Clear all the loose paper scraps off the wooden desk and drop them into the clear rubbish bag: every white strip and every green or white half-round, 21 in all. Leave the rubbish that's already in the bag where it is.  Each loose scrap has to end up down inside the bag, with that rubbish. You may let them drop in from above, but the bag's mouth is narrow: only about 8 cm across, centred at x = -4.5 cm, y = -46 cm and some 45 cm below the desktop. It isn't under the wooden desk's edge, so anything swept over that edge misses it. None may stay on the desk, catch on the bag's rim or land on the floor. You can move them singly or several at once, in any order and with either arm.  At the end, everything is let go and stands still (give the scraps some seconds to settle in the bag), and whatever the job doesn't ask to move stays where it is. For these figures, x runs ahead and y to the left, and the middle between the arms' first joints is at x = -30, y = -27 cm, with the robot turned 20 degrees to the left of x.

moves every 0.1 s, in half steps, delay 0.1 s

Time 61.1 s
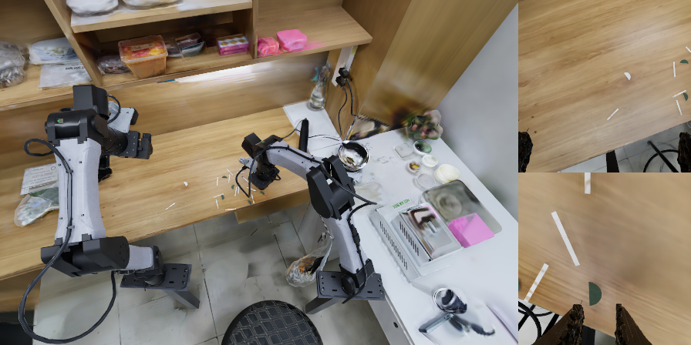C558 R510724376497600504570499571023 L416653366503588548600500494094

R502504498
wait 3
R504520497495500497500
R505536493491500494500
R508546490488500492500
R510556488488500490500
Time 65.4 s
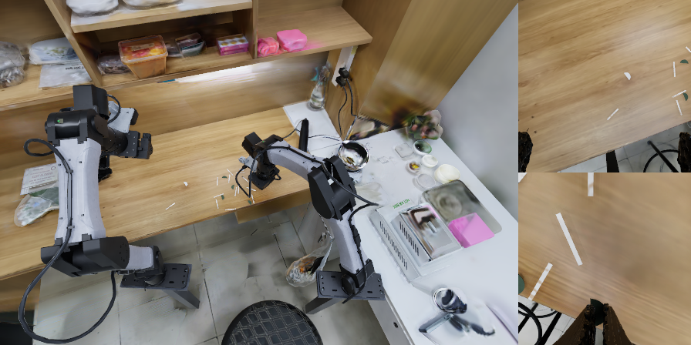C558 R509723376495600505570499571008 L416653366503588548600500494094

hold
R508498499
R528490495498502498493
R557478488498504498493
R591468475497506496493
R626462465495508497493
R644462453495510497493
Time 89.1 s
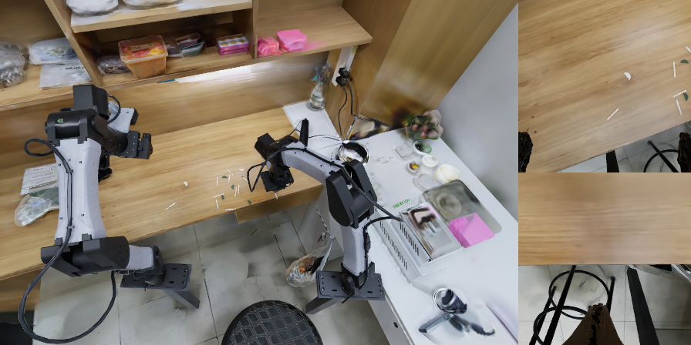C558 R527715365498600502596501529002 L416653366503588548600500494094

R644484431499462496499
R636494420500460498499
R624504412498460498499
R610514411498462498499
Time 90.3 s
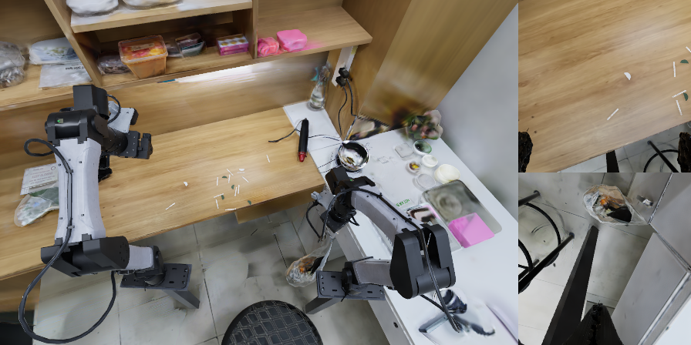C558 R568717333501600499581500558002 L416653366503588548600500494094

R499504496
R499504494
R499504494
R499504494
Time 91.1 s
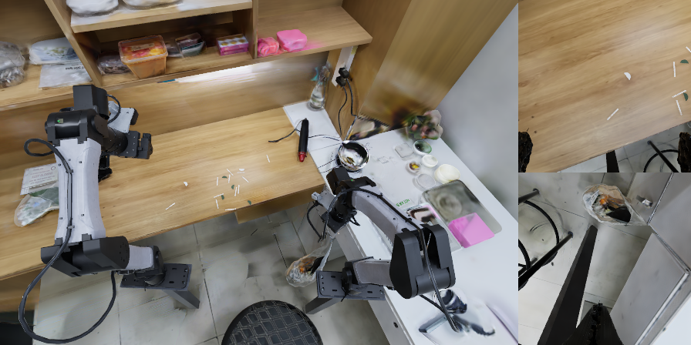C558 R568718333501600498580500560002 L416653366503588548600500494094

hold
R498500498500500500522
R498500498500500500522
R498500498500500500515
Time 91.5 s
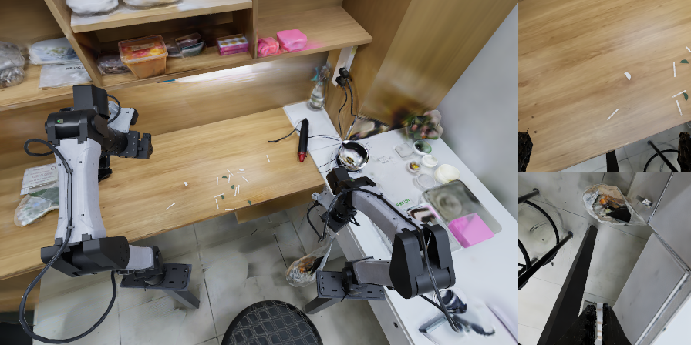C558 R568718333501600498580500560022 L416653366503588548600500494094

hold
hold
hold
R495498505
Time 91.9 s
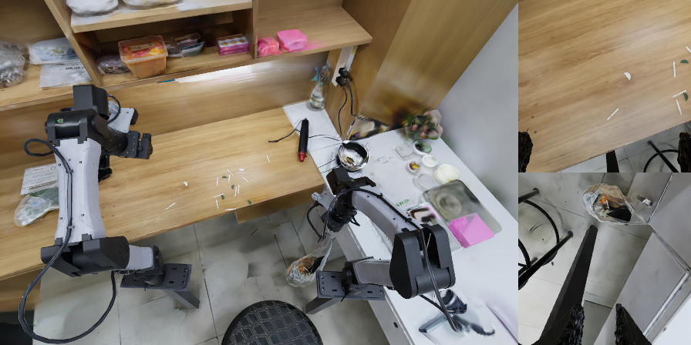C558 R568718333501600498580500560022 L416653366503588548600500494094

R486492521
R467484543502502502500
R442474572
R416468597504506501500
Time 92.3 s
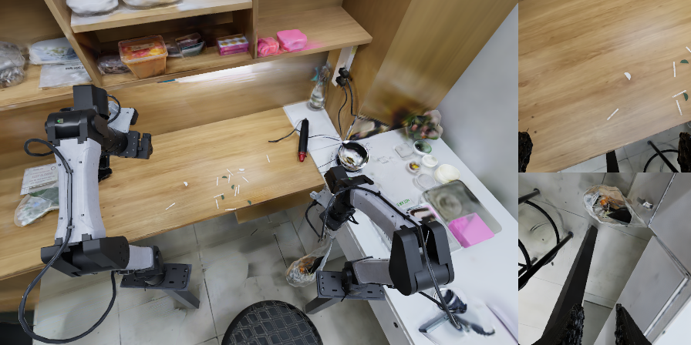C558 R565717337501600499579500561022 L416653366503588548600500494094

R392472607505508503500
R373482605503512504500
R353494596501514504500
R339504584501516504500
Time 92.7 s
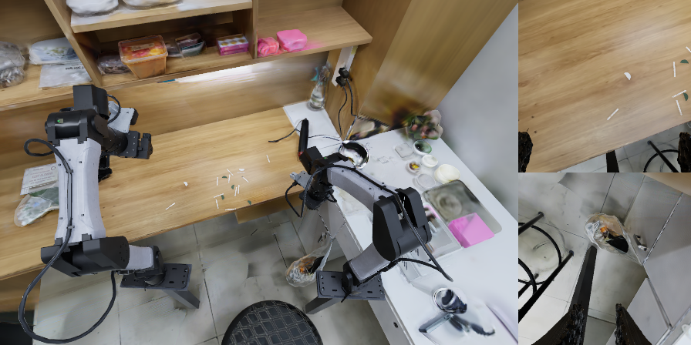C558 R545713355499600503579499562022 L416653366503588548600500494094

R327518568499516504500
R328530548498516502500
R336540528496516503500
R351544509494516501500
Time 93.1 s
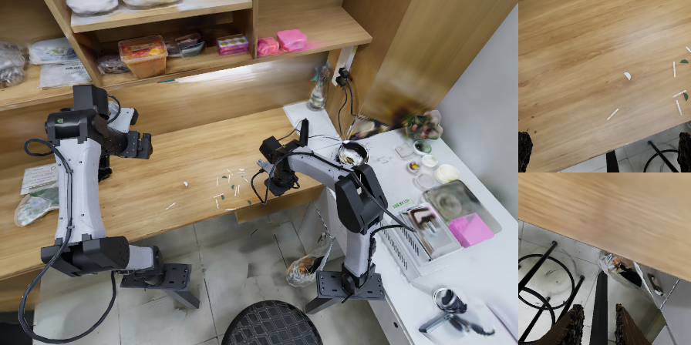C558 R516717366496600506580500561022 L416653366503588548600500494094

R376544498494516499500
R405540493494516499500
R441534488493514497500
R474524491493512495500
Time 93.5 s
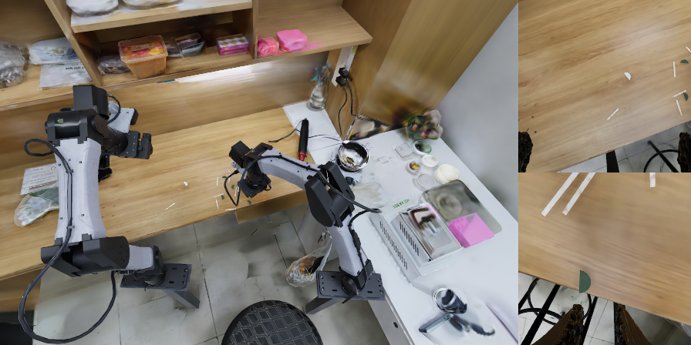C558 R498722366494600506582501558022 L416653366503588548600500494094

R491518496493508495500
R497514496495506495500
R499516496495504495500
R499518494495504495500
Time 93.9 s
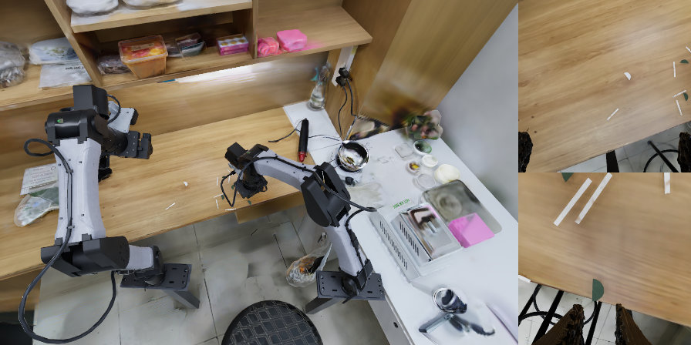C558 R497722366494600506583502556022 L416653366503588548600500494094

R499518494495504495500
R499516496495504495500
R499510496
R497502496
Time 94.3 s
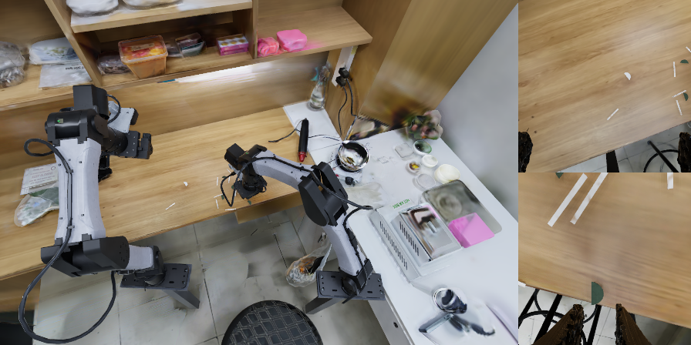C558 R497724366496600504584501554022 L416653366503588548600500494094

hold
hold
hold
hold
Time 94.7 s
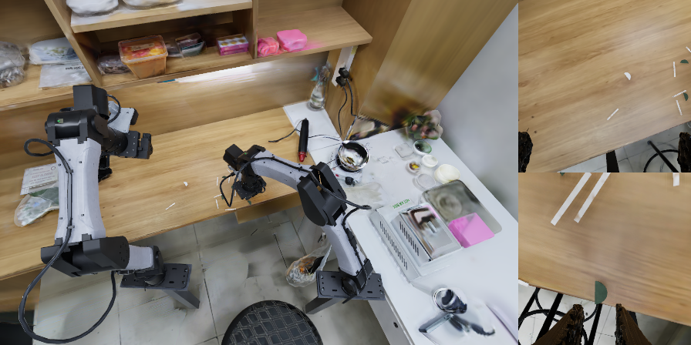C558 R497724365496600504584501554022 L416653366503588548600500494094

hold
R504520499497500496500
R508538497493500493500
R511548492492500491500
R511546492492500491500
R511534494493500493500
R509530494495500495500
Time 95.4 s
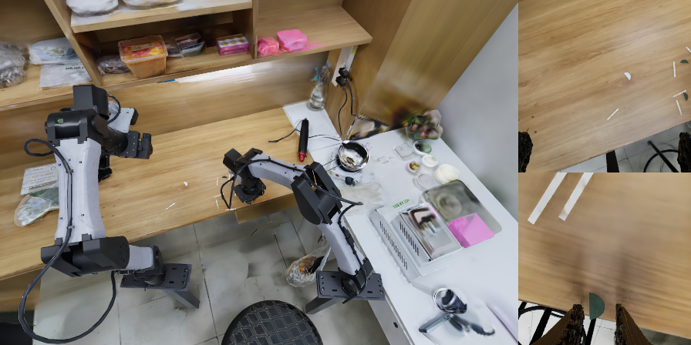C558 R498731364501600499584500554022 L416653366503588548600500494094

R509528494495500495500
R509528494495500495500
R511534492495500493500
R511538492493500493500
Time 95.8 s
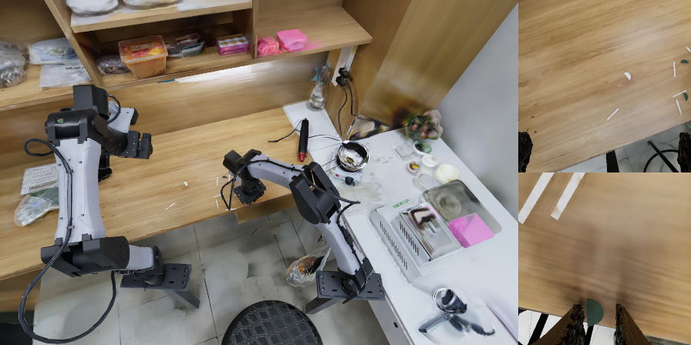C558 R498731364502600499584499554022 L416653366503588548600500494094

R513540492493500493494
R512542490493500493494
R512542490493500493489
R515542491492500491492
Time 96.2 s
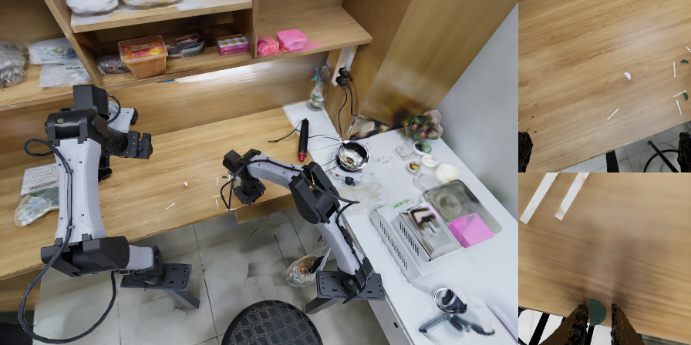C558 R498731363501600498584500554014 L416653366503588548600500494094

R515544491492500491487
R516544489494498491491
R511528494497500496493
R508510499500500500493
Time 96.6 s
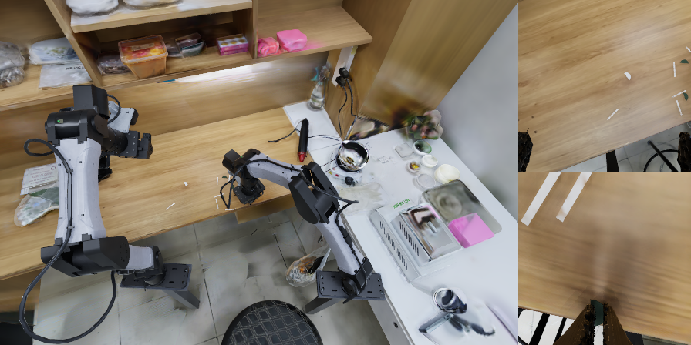C558 R498731363501600497584500554008 L416653366503588548600500494094

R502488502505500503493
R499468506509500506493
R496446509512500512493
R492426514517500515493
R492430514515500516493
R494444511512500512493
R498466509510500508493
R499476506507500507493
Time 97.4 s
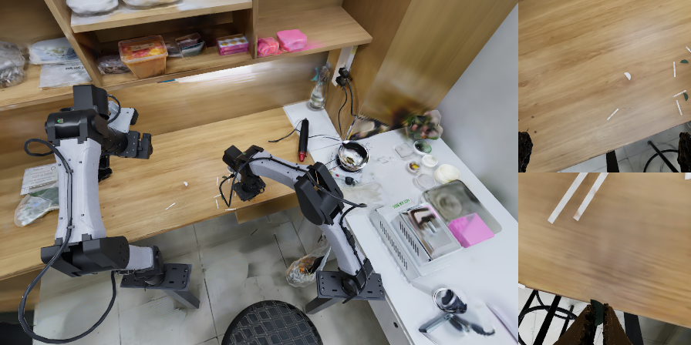C558 R497726364498600501584502554008 L416653366503588548600500494094

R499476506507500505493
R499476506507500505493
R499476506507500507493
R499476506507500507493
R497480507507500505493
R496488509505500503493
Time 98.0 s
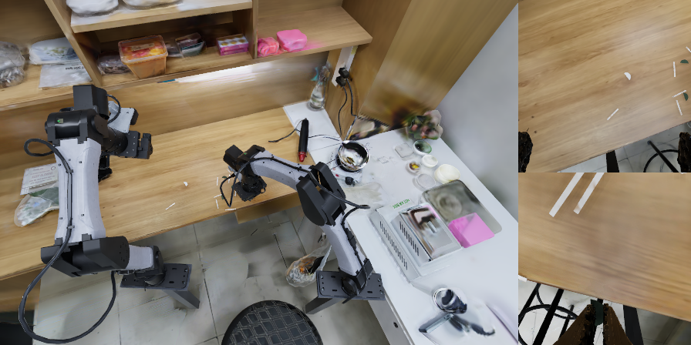C558 R497723364496600502584502554008 L416653366503588548600500494094

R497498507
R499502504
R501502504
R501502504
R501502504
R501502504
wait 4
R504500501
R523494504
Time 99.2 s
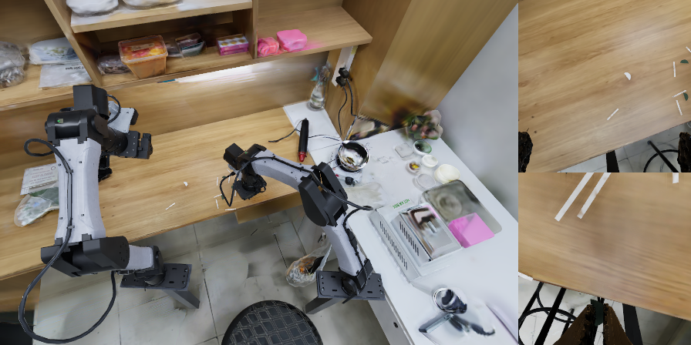C558 R497722364496600503584502554008 L416653366503588548600500494094

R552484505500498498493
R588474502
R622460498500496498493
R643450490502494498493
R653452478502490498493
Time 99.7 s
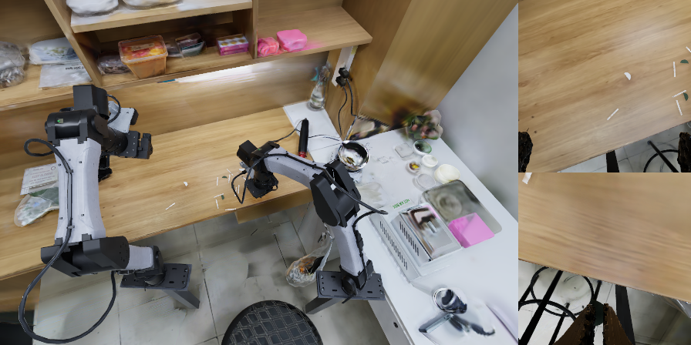C558 R513718365497600502585501553008 L416653366503588548600500494094

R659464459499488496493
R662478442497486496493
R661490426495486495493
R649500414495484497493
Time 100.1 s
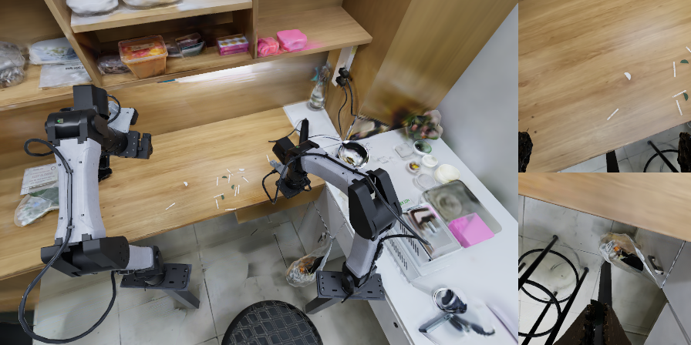C558 R540712358499600502585500553008 L416653366503588548600500494094

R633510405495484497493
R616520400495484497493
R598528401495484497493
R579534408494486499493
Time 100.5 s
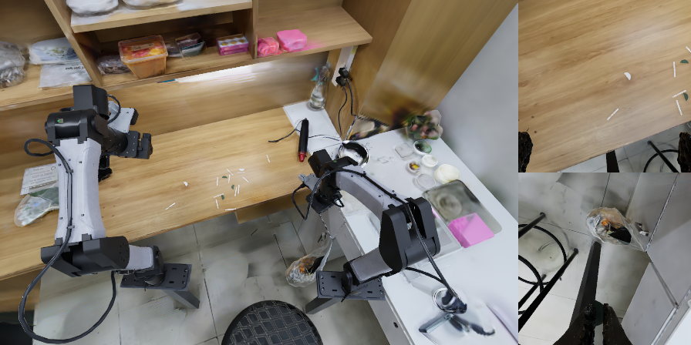C558 R561713342500600501584500555008 L416653366503588548600500494094

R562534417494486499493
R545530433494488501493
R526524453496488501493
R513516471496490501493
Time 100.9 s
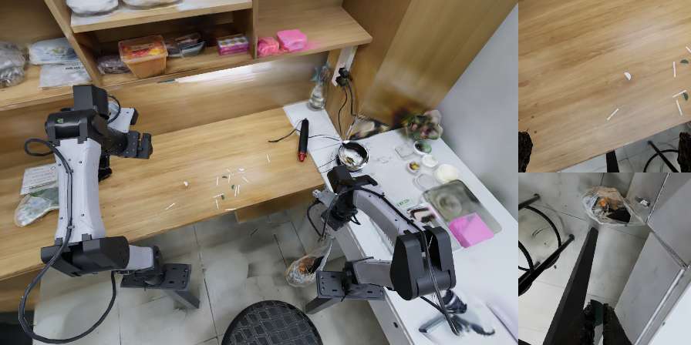C558 R569716332500600500582500557008 L416653366503588548600500494094

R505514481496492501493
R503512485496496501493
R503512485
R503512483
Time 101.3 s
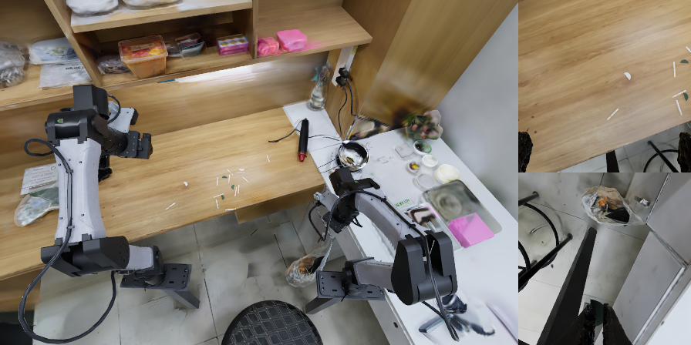C558 R569716332500600500581500559008 L416653366503588548600500494094

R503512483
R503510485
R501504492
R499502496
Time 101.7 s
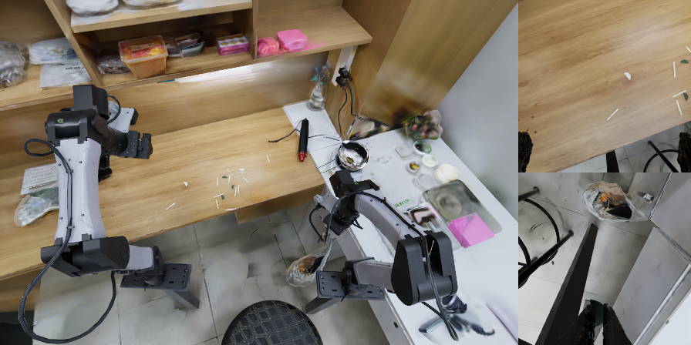C558 R570718330501600498580500560008 L416653366503588548600500494094

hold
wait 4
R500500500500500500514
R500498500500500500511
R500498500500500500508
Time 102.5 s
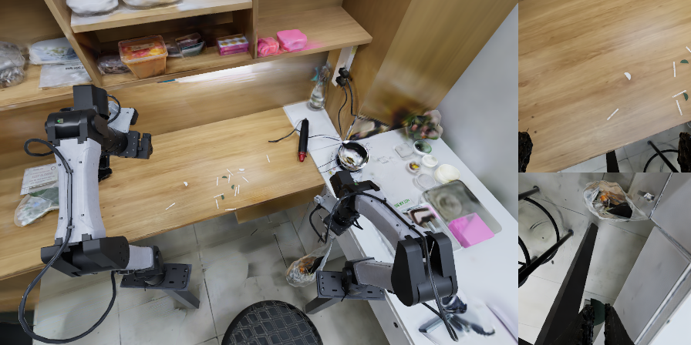C558 R570718330501600498580501560019 L416653366503588548600500494094

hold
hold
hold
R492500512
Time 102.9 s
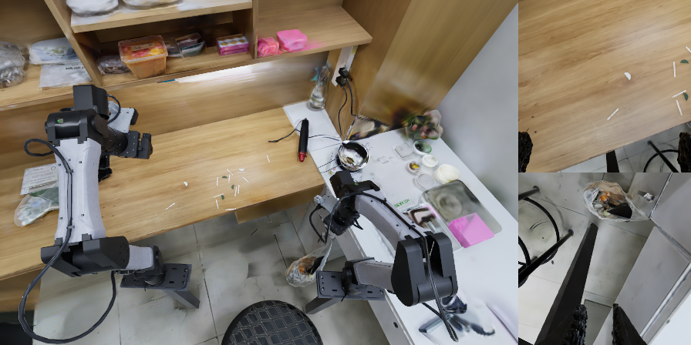C558 R570718330501600498580500560019 L416653366503588548600500494094

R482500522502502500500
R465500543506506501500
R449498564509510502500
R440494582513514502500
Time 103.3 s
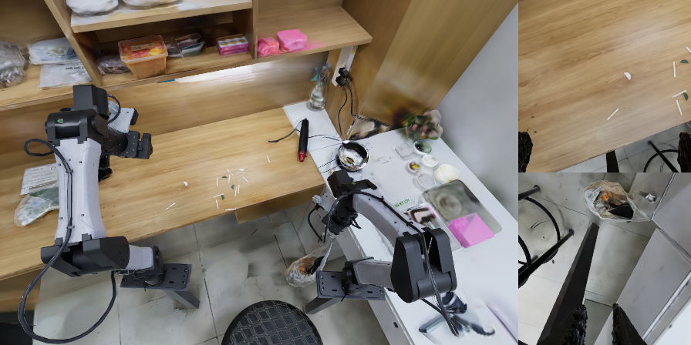C558 R567719332501600498580501560019 L416653366503588548600500494094

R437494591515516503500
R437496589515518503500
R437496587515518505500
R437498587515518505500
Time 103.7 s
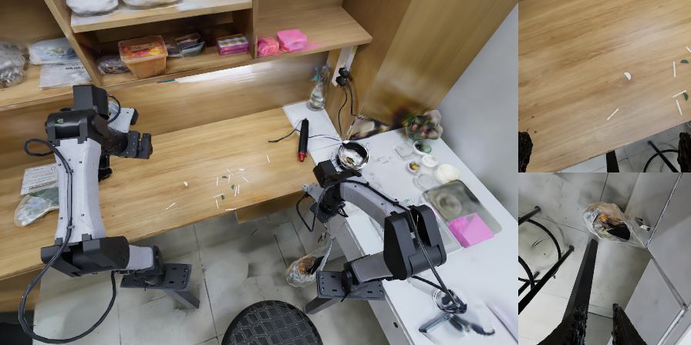C558 R558719344499600503583499556019 L416653366503588548600500494094

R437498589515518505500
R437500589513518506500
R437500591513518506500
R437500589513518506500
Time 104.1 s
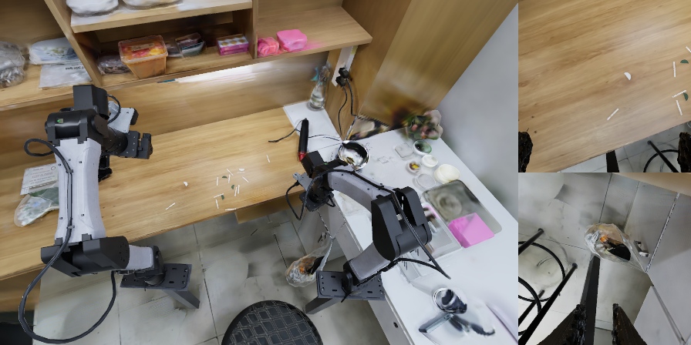C558 R550719355497600508586498551019 L416653366503588548600500494094

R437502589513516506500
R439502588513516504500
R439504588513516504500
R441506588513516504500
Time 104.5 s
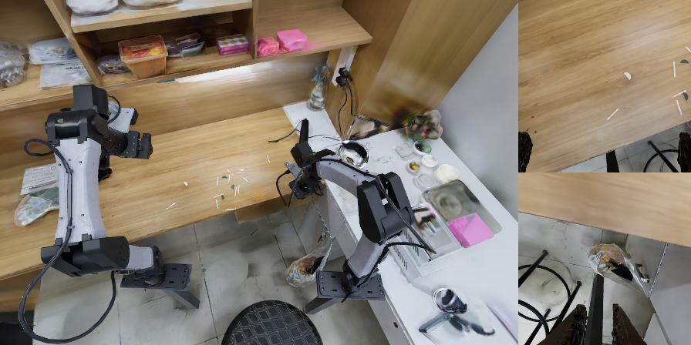C558 R542719367496599512589498546019 L416653366503588548600500494094

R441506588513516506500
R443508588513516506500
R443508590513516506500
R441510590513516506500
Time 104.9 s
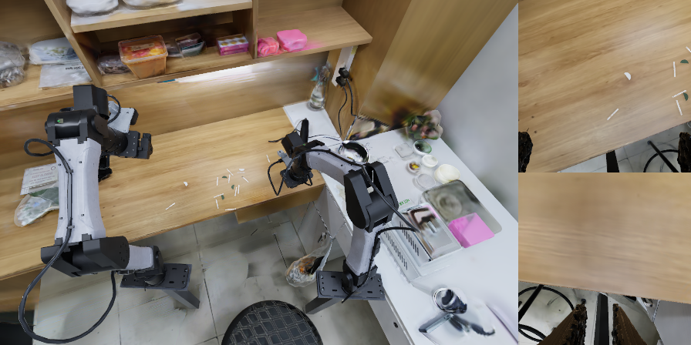C558 R536719379494598518591498541019 L416653366503588548600500494094

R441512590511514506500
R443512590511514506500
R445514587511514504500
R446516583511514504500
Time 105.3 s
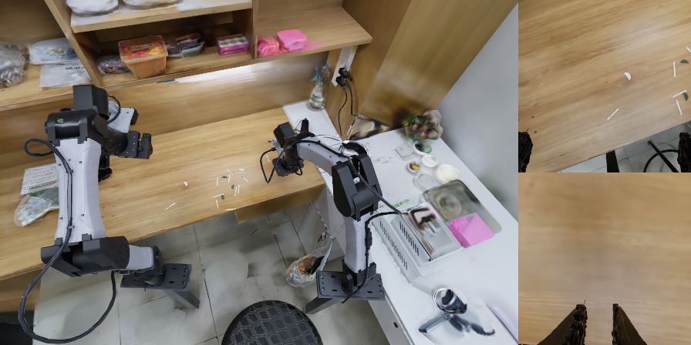C558 R529720393491597524593499536019 L416653366503588548600500494094

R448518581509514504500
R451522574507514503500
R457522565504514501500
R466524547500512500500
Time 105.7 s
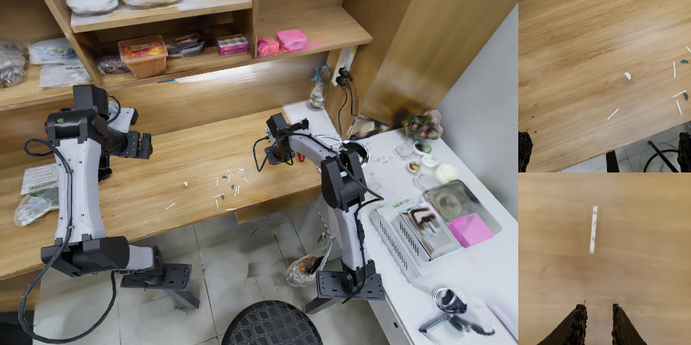C558 R522720407489594531595501531019 L416653366503588548600500494094

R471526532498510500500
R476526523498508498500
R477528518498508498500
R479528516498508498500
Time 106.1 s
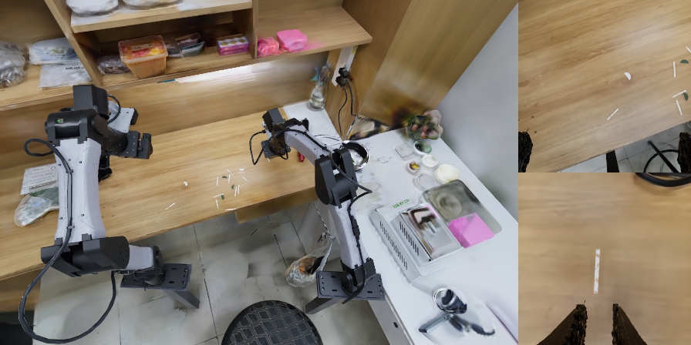C558 R519720413489594533596502529019 L416653366503588548600500494094

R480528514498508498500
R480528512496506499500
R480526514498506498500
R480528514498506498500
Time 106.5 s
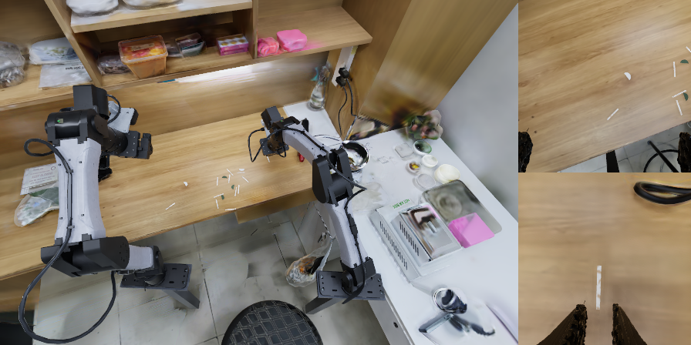C558 R518720416488593534596502527019 L416653366503588548600500494094

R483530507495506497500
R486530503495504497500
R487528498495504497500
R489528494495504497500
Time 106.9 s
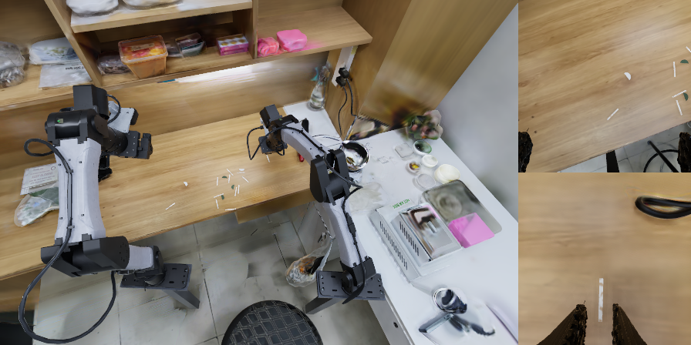C558 R517720417488593534596502527019 L416653366503588548600500494094

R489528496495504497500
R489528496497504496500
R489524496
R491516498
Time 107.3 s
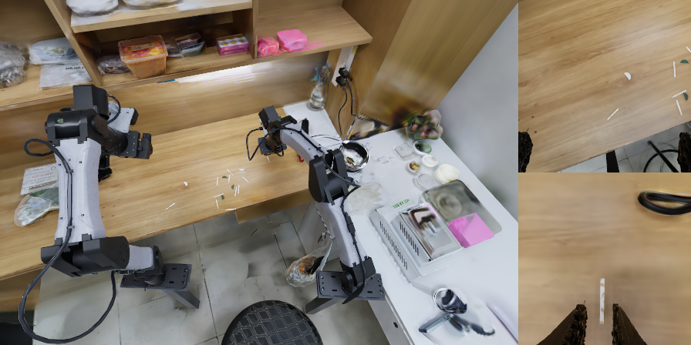C558 R516723417490594533597502526019 L416653366503588548600500494094

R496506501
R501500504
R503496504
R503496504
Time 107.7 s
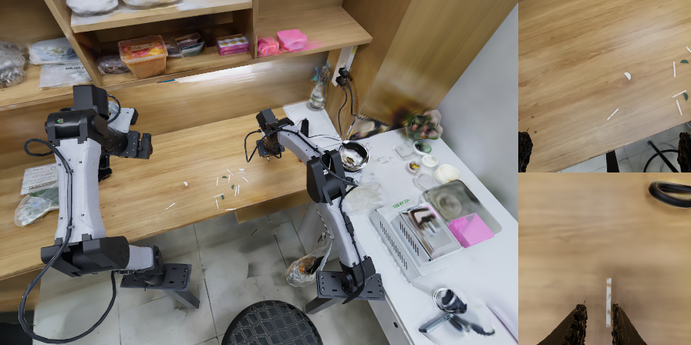C558 R515724416491594532597501525019 L416653366503588548600500494094

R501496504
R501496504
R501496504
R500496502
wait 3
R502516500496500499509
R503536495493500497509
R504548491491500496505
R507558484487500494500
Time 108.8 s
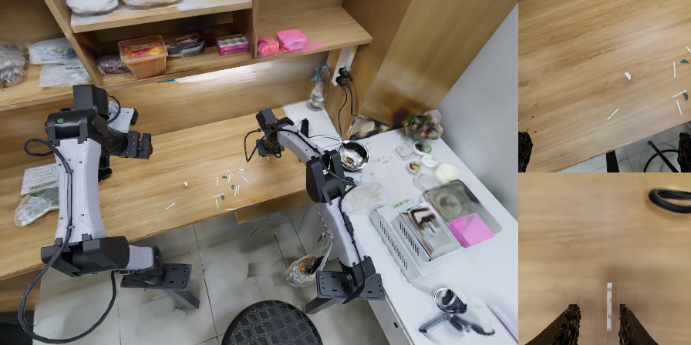C558 R515725417491594532597501525027 L416653366503588548600500494094

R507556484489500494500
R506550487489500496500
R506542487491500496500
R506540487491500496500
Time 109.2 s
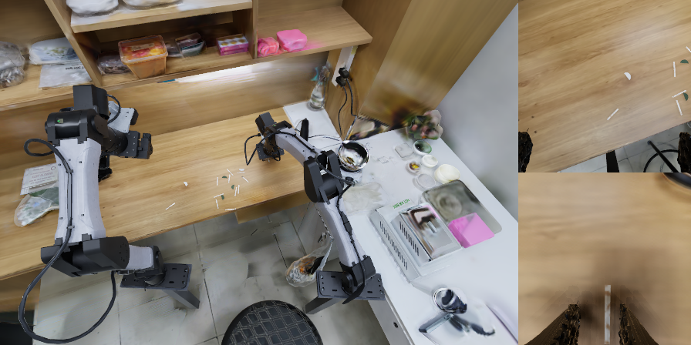C558 R516731416493595529597500525027 L416653366503588548600500494094

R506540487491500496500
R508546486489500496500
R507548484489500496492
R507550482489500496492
